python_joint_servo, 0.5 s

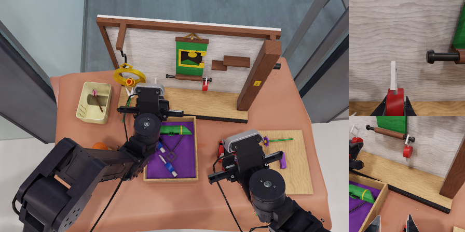R joints 38 73 20 30 20 7, 314 -138 151, 87 25 -42, 28 -96 2, 25. L joints -35 132 61 58 -28 -7, 494 44 79, 96 -12 -26, -13 -99 1, 14. Camera 126 -3 813, 37 0 -93, -3 -100 -1
right.servo_j([0.666, 1.271, 0.342, 0.522, 0.350, 0.124])
right.gripper.move(0.025)
left.servo_j([-0.616, 2.301, 1.062, 1.010, -0.484, -0.118])
left.gripper.move(0.014)

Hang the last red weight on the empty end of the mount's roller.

right.gripper.move(0.026)
left.servo_j([-0.618, 2.455, 1.164, 1.264, -0.481, -0.018])
left.gripper.move(0.000)
